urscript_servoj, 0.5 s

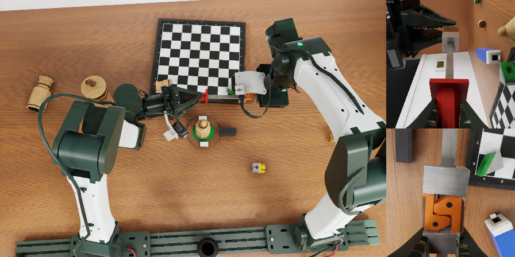R joints 10 105 83 -61 -11 -79, 353 -153 126, 10 20 -97, 100 -1 9, 24. L joints -13 124 43 80 67 96, 361 7 127, 17 -98 0, 10 2 -100, 20. Camera 8 26 895, 33 0 -94, -5 -100 -1
servoj([0.1740, 1.8258, 1.4439, -1.0722, -0.1888, -1.3816]) # right
rq_move(190) # right
servoj([-0.2309, 2.1630, 0.7523, 1.4043, 1.1750, 1.6680]) # left
rq_move(201) # left

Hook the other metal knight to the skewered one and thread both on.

servoj([0.1956, 1.8571, 1.4773, -1.0729, -0.2159, -1.3738]) # right
rq_move(255) # right
servoj([-0.2302, 2.1629, 0.7504, 1.4044, 1.1649, 1.6694]) # left
rq_move(255) # left
